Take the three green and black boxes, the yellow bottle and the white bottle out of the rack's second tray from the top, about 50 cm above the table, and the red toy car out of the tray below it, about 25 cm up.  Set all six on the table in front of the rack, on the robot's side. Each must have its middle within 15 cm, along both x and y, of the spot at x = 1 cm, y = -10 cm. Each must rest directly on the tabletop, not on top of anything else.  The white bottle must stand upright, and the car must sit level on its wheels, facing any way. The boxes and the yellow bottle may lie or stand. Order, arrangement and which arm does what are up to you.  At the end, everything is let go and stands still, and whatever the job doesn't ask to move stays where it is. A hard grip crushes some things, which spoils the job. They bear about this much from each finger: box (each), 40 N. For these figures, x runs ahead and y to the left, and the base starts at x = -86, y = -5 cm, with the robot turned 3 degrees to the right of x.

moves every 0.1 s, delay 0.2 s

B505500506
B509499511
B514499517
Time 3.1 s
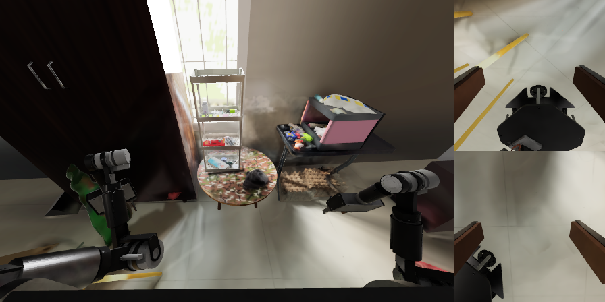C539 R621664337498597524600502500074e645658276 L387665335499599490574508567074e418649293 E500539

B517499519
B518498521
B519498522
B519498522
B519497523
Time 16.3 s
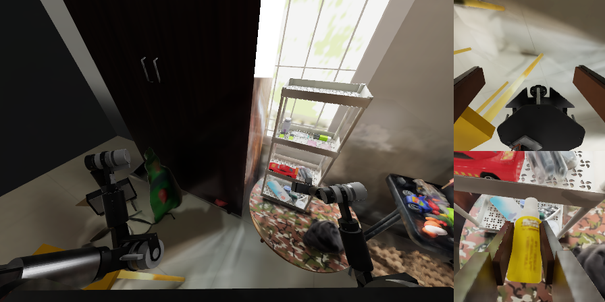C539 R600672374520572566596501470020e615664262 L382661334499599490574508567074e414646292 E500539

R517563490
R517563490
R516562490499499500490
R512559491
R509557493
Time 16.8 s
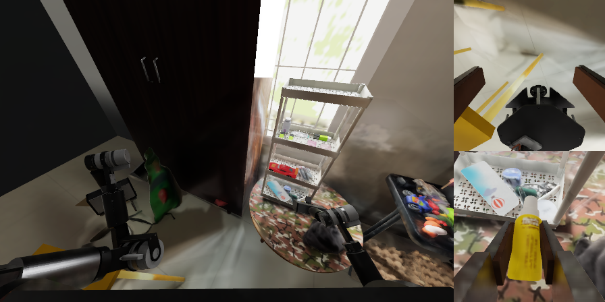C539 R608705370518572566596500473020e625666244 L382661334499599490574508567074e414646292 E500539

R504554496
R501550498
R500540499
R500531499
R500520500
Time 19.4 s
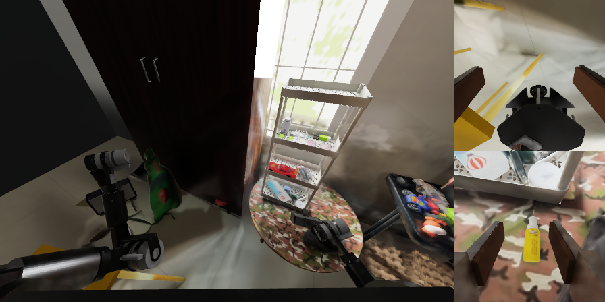C539 R607715367518573566596500473038e624666241 L382661334499599490574508567074e414646292 E500539

R480441515
R480441515
R481441515
R481440515
R480440515501500500505
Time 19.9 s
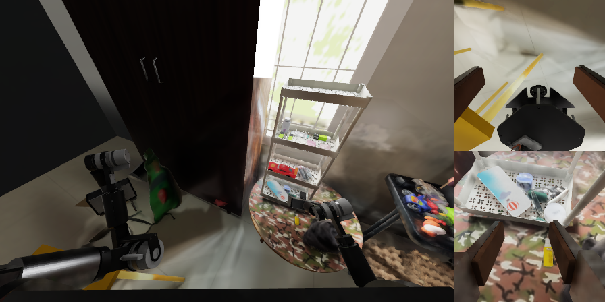C539 R596685373518573565596500473038e616665256 L382661334499599490574508567074e414646292 E500539

R480440515501500500505
R480440515
R480439515
R480439514
R480440514
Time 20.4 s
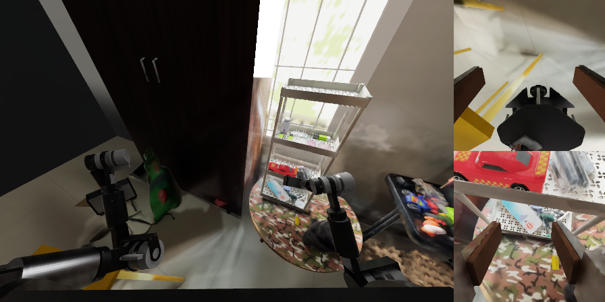C539 R586653380519573565596500473042e603656280 L382661334499599490574508567074e414646292 E500539

R481440515
R481439515e482460549
R484440516
R487441519
R497447527
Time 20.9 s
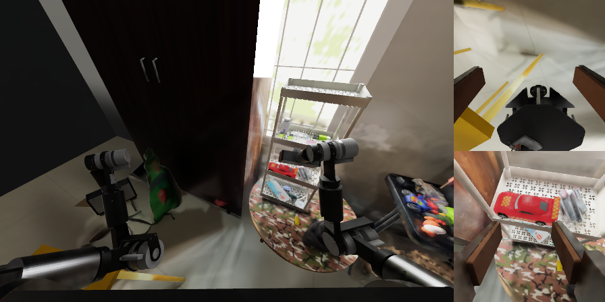C539 R577622388518573566596500473042e593639304 L382661334499599490574508567074e414646292 E500539

R507452533
R514470541
R517484547
R514494536
R510499524
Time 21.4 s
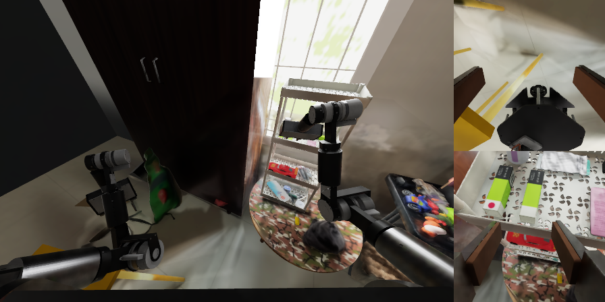C539 R580603407518573566596500473042e591621319 L382661334499599490574508567074e414646292 E500539

R505501511e496496501
R502500502e494499499
hold
hold
hold
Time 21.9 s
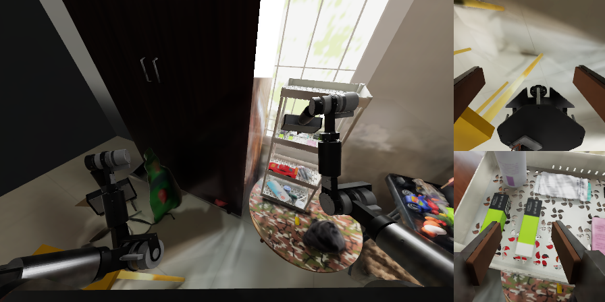C539 R583602413518573566596500473042e591617322 L382661334499599490574508567074e414646292 E500539

R501505504
R503511507
R504519510
R505524513
R504522508
R502519503e495510492
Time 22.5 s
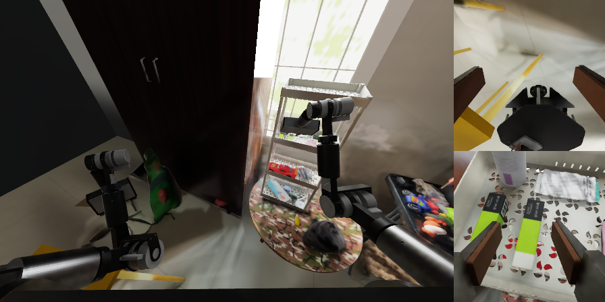C539 R584609418518573566596500474042e592620320 L382661334499599490574508567074e414646292 E500539

R501514501e493508493
R499510500
R500505500500500500493
R500501500500500500493
R500500500500500500486
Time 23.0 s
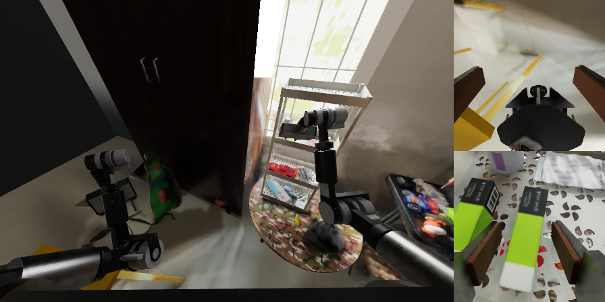C539 R584616419518573566596500473040e591624317 L382661334499599490574508567074e414646292 E500539

R500500500500500500486
R500500500500500500486
R500500500500500500486
R500500500500500500487
R500500500500500500489
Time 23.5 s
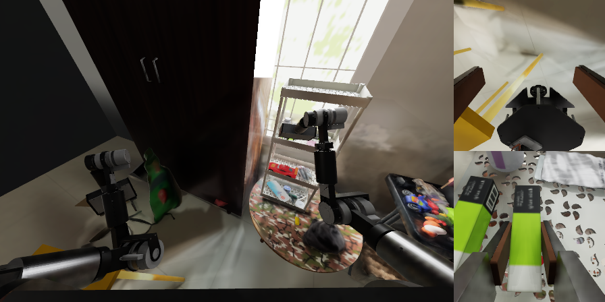C539 R584616419518573566596500474020e591624317 L382661334499599490574508567074e414646292 E500539

R500500500500500500491
R500500500500500500494
R500500500500500500495
R500495500
R500490500
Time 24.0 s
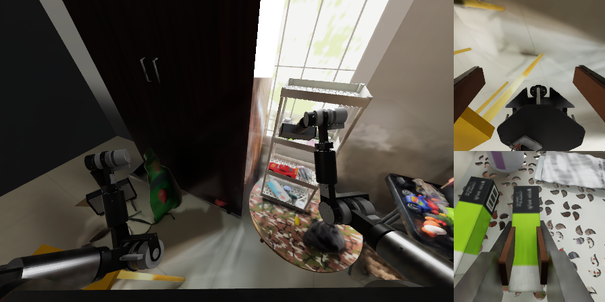C539 R584616419518573566596500474015e591623318 L382661334499599490574508567074e414646292 E500539

R500479499
R500470498
R499473498
R499479498
R499489499
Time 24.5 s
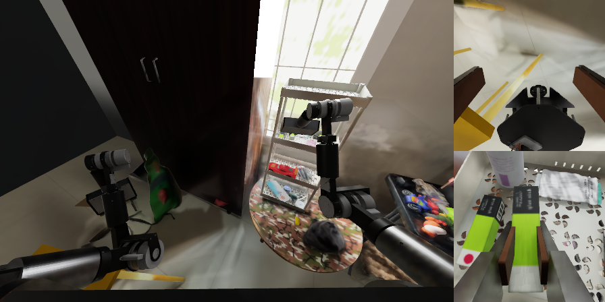C539 R584606418518573566596500473015e590619321 L382661334499599490574508567074e414646292 E500539

R500497500e494497500
Re495499499
hold
hold
hold
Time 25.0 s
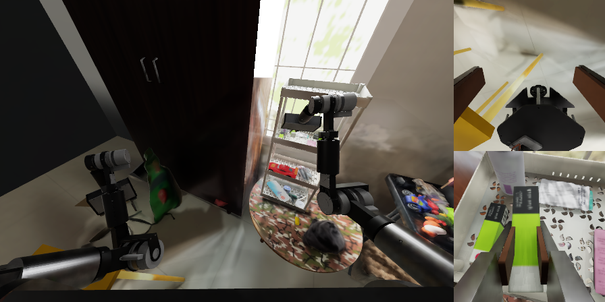C539 R584603417518573566596500473015e589617321 L382661334499599490574508567074e414646292 E500539

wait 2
R496499490
R492499481
R485499464
R480499450
R480503448
R481507448
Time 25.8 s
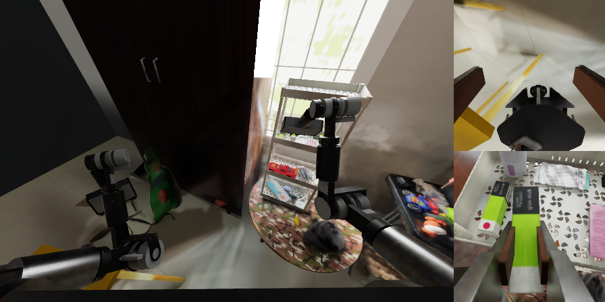C539 R579603402518573566596500473015e586622317 L382661334499599490574508567074e414646292 E500539

R492525462
R502541476
R511554484e523542468
R515561489e529542463
R518563490
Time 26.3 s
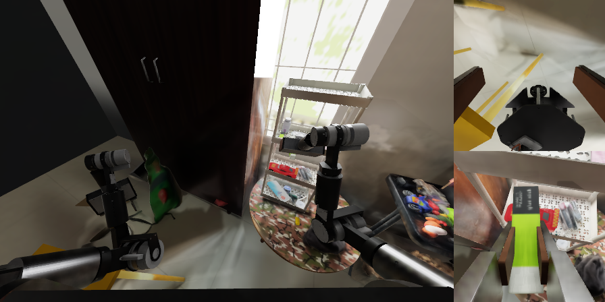C539 R576618385518572567596500474015e587638303 L382661334499599490574508567074e414646292 E500539

R517564490
R517564490
R517563490
R517563489
R517564489
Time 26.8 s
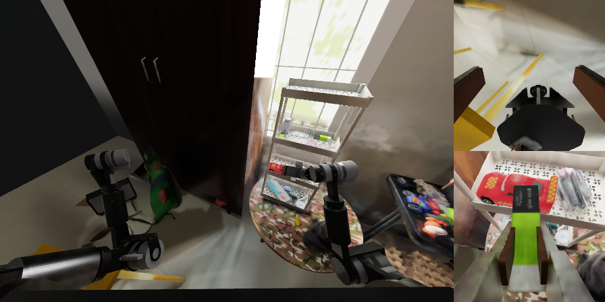C539 R585651381518572567596500474015e600656280 L382661334499599490574508567074e414646292 E500539

R517564489
R517564489
R517563489e525508464
R517563489e524506468
R517563490
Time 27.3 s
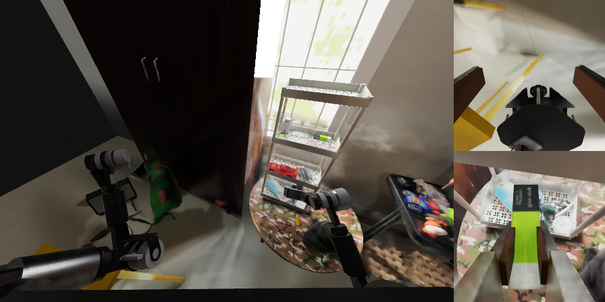C539 R594684376518572567596501474015e612665257 L382661334499599490574508567074e414646292 E500539

R516563490
R512560492
R509557493
R505553496
R502551498
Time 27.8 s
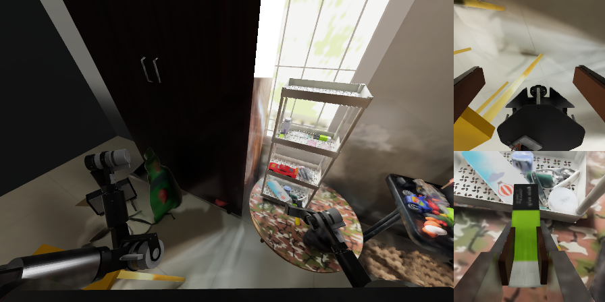C539 R601717373518572567596500474015e619667246 L382661334499599490574508567074e414646292 E500539

R500540498
R500531498
R500521500
R500514500
R500509500
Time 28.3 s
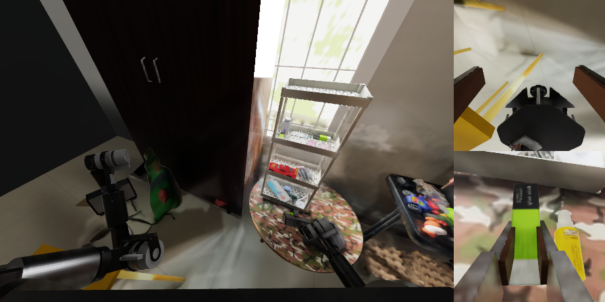C539 R601736372518573566596500474015e619667245 L382661334499599490574508567074e414646292 E500539

R500506500
R499502500500500500522
R499500500500500500522
R500500500500500500509
hold
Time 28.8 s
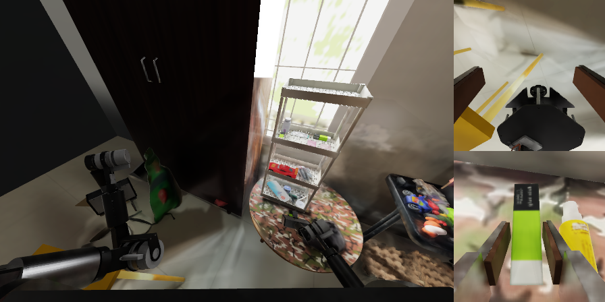C539 R601739372518573566596500474036e618667245 L382661334499599490574508567074e414646292 E500539

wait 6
R499492498
R499484496
R497469495
R495456494
R491448500500498500500
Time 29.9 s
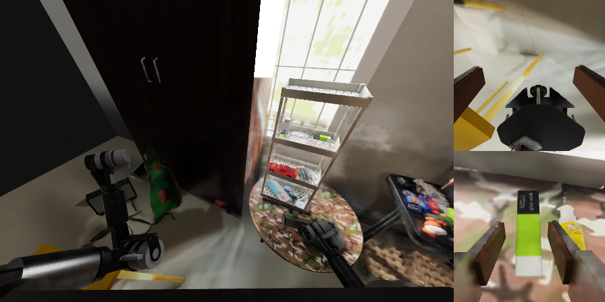C539 R600732371518573566596500473036e619667244 L382661334499599490574508567074e414646292 E500539

R488444506500496500500
R485440511501495500505
R484439512501495500505
R484439513501496501500
R484439514501496501500
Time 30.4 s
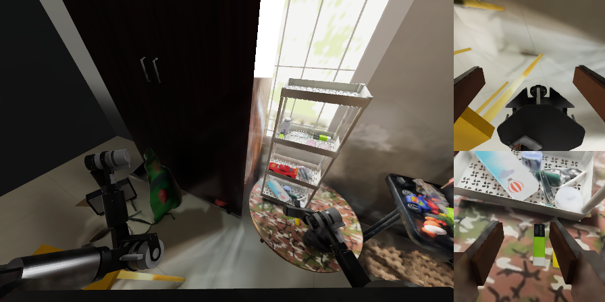C539 R594702373514573567598499480041e618666249 L382661334499599490574508567074e414646292 E500539

R484438514501495500505
R484438514501495500505
R484438514502495500500
R483438514502495500500
R484438513501496500505
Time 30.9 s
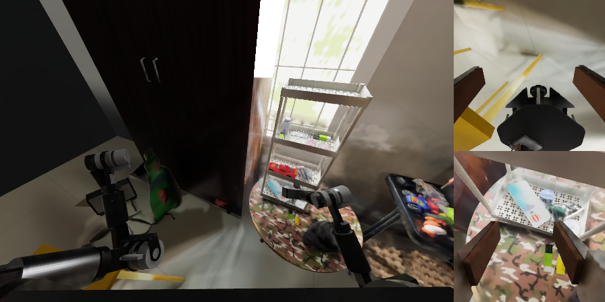C539 R585670379508573568599500488045e613662268 L382661334499599490574508567074e414646292 E500539

R484437513501496500505
R483437514501495500505
R483438514501495500500
R484437514501495500500
R484438513501495500500
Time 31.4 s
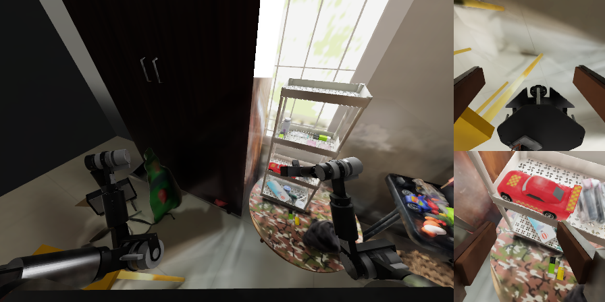C539 R577638385503573569600500497053e605649292 L382661334499599490574508567074e414646292 E500539

R488440518501496501500
R492441523501497501500
R499451533
R504460542
R508477549
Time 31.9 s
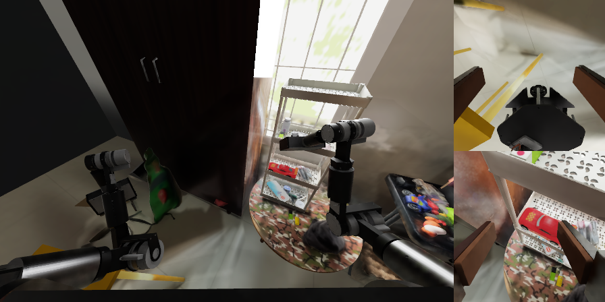C539 R572608397498572569600500503053e599630314 L382661334499599490574508567074e414646292 E500539

R509490553
R507498540
R505499526e493489505
R503499512e492496501
R499500502
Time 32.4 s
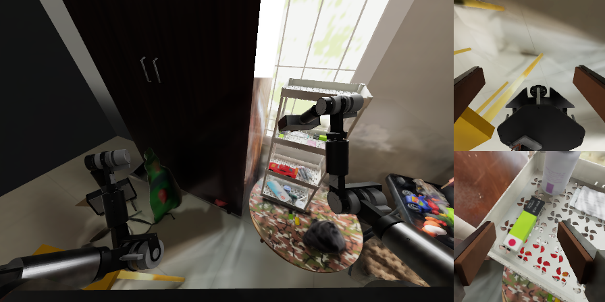C539 R575602419498572570600500503053e599617323 L382661334499599490574508567074e414646292 E500539

hold
hold
R499505503
R499511507
R498519509
R497523510500499500500
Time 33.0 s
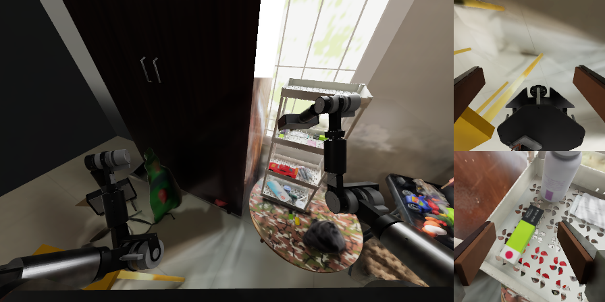C539 R575604421498572570600500503053e597618322 L382661334499599490574508567074e414646292 E500539

R498522506e492511491
R499519502e491511491
R499514501
R500509501
R500504500500500499493
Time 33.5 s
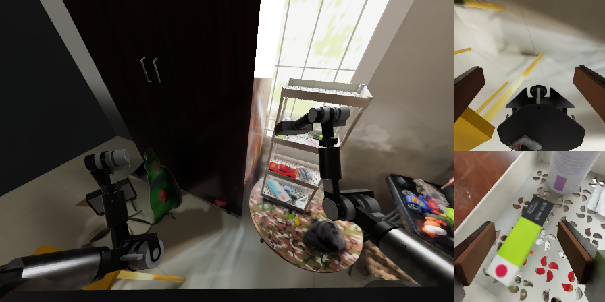C539 R574614424497572570600500504053e595622319 L382661334499599490574508567074e414646292 E500539

R500501500500500499493
R500500500500500500486
R500500500500500500486
R500500500500500500486
R500500500500500500486
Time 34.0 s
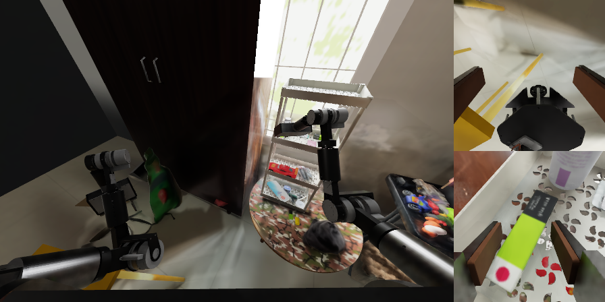C539 R574615425498572570600500504037e595623318 L382661334499599490574508567074e414646292 E500539

R500500500500500500486
R500500500500500500486
R500500500500500500487
R500500500500500500490
R500500500500500500491
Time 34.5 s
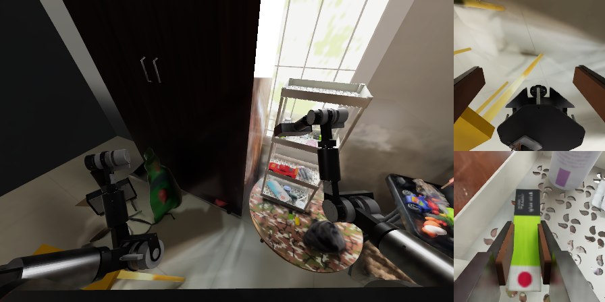C539 R574615425498572570600500504015e595623318 L382661334499599490574508567074e414646292 E500539

R500500500500500500495
R500500500500500500495
R500495500500500500494
R500490500
R501479499
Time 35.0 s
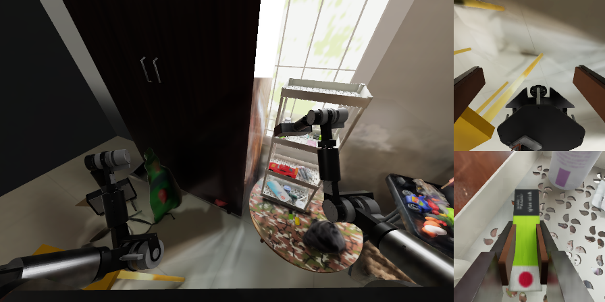C539 R574615424498572570600500504015e594622319 L382661334499599490574508567074e414646292 E500539

R501471497e491483509
R501473497e490485507
R500479496
R501489498
R500496500
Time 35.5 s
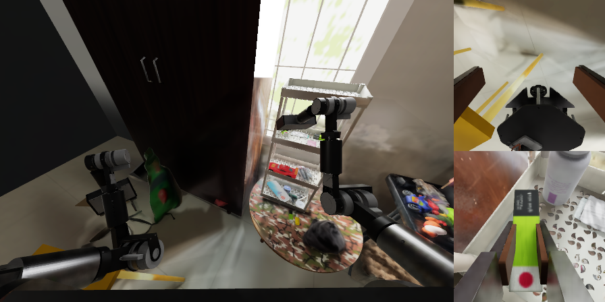C539 R575603423498572569600500504015e592617322 L382661334499599490574508567074e414646292 E500539

hold
hold
R499500490
R497500480
R493500462
R491499447
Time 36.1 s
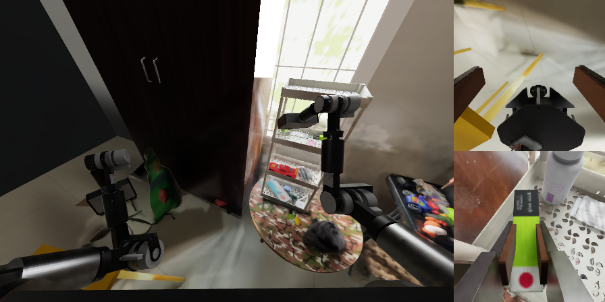C539 R574602419498572570600500504015e592618321 L382661334499599490574508567074e414646292 E500539

R491501442
R491503442
R496519456500501500490
R502534470500503500490
R508551481500504500490
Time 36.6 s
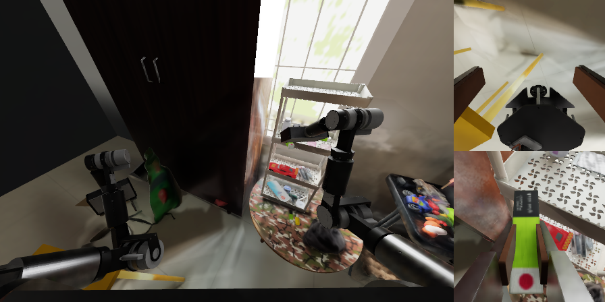C539 R571605390498572570600500503015e590631311 L382661334499599490574508567074e414646292 E500539

R511561490500505500490
R513565492499505500490
R513565492499505500490
R513565492499505500490
R512565492499505500490e521527454
